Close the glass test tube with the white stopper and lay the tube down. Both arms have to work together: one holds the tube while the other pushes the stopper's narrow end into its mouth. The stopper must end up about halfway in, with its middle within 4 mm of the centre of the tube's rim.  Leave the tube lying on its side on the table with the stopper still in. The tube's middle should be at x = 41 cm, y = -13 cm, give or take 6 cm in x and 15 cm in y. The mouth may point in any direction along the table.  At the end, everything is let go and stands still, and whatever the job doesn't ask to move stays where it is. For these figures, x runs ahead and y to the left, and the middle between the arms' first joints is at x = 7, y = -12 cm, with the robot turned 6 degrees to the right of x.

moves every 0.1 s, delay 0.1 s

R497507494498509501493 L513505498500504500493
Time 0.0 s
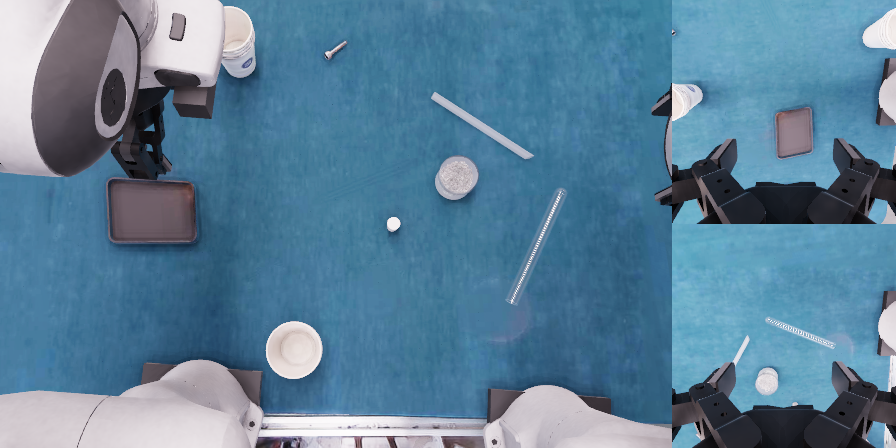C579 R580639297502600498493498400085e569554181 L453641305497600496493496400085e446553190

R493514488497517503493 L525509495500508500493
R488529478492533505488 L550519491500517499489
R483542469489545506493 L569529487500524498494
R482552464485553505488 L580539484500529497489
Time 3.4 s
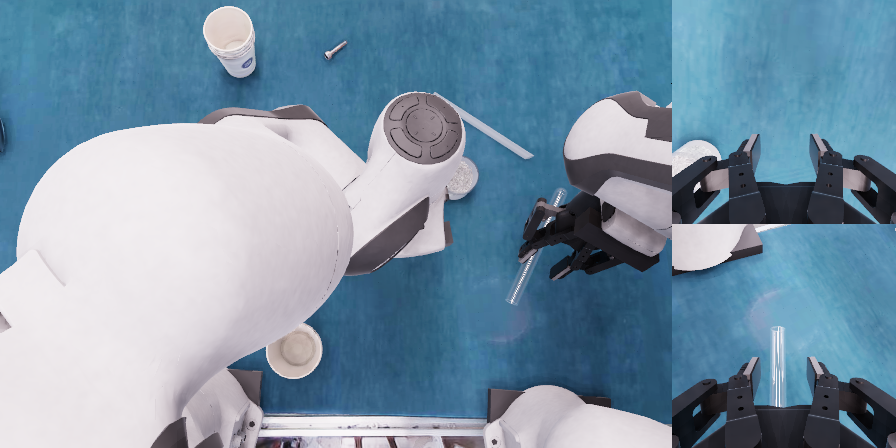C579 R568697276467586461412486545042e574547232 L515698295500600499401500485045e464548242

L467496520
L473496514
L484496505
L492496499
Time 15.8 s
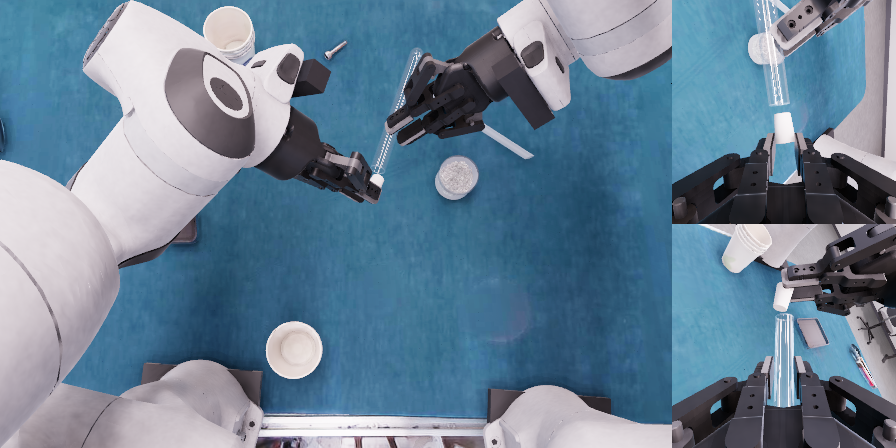C579 R516670315423551461436430533018e575554254 L507667294568570477566429478018e448545219

hold
hold
hold
hold
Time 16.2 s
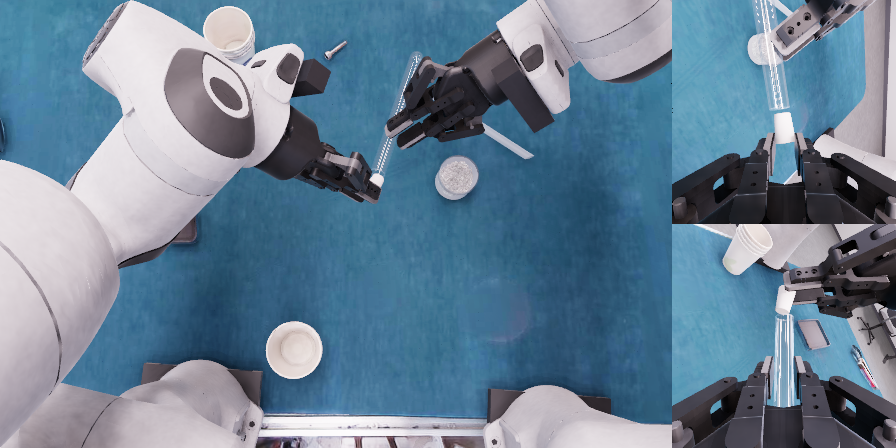C579 R516671314424551461436430533018e575554254 L506667294568570478566429477018e448545219

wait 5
L499500500
L499500501
L500501503
L501502505
L501501507
L501501508
L501501510
L500500511
L500501510
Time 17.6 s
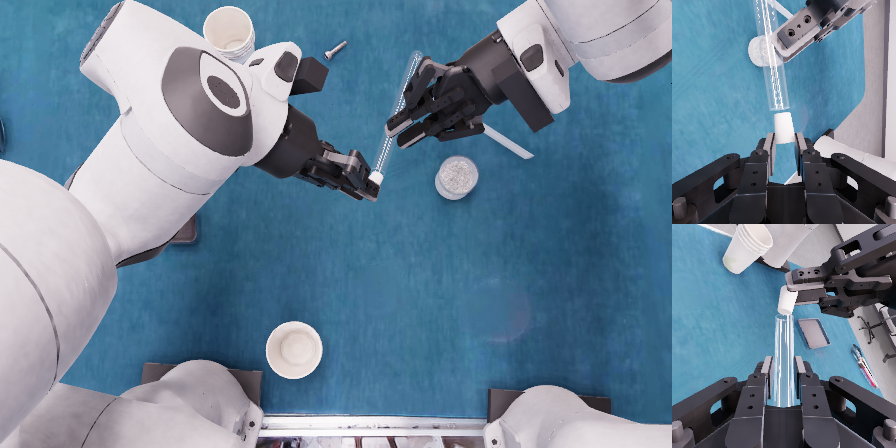C579 R516671314424552462436430533018e575554253 L506666295568570478566428477018e448545219

L501502508
L501503507
L501503506
L501503506
L501503505
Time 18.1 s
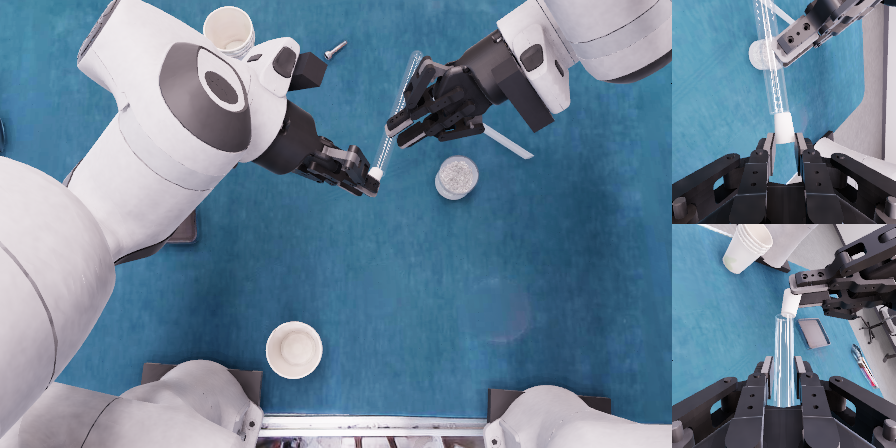C579 R516671315424552462436430533018e575554253 L506666296568570479566428477018e448545219

L501502504
R499499499 L500502503
R498498498 L500501502
R497498497
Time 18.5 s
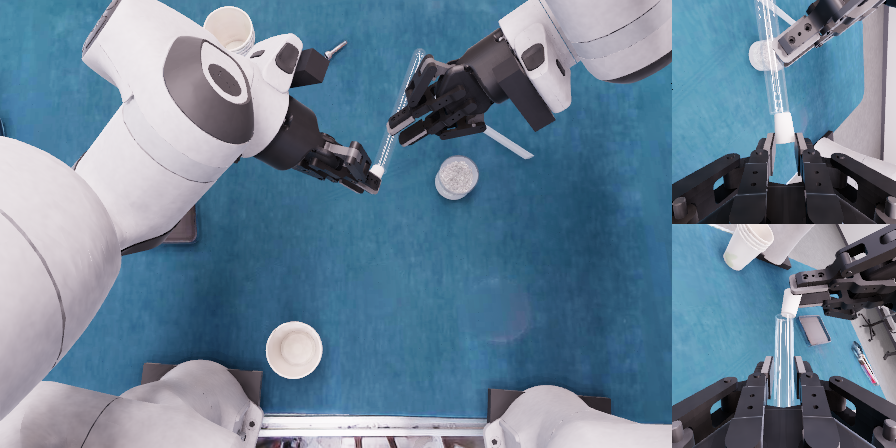C579 R516671315424553463436431533018e575554253 L507667297568570478566428478018e448545222

R497498497
R497498497
R497498497
R497498497 L500502498
R497498497 L501504496
R498498497 L501504496
R498498497 L500504497
R498498497 L500504498
R498498497 L500503500
R498498497 L500503501
R498498497 L500503501
R498498497 L500503501
R498498497 L500503501
R498498498 L500503501
R498498498 L500503501
R498498498 L500503501
R498498498 L500503501
R498498498 L500503501
R498498498 L500504499
R498498498 L501506497
R498498498 L501506498
R498498498 L501505499
R498498498 L501505500
R498497498 L500504502
R498497498 L500504502
R498497498 L500504502
R498497498 L500504502
R498497498 L500504502
R498497498 L500504502
R498497498 L500504502
R498497498 L500504502
R498497498 L500504502
R498497498 L500503499
R498497498 L499503496
R498497498 L498503495
R498497498 L499502494
R498497498 L499501494
R498497498 L499501494
R498497498 L499501494
R498497498 L499501494
R498497498 L499501494
R498497498 L499501494
R498497498 L500501494
R498497498 L500501494
R498497498 L500501494
R498497498 L499500491
R498497498 L498500488
R498497498 L498500486
R498497499 L498500487
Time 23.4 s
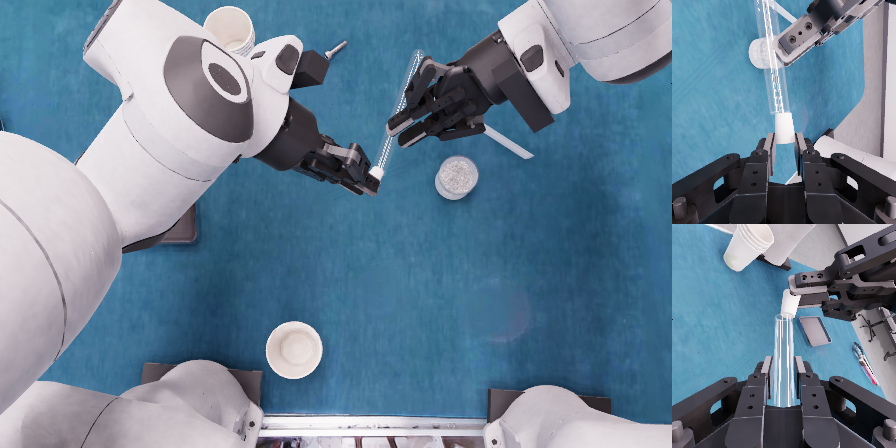C579 R516671315424552462436431533018e575554253 L506667296568569477565428477018e449545222

R499497500 L498500488
R499498501 L499500489
R500498502 L499500490
R500498502 L499501490
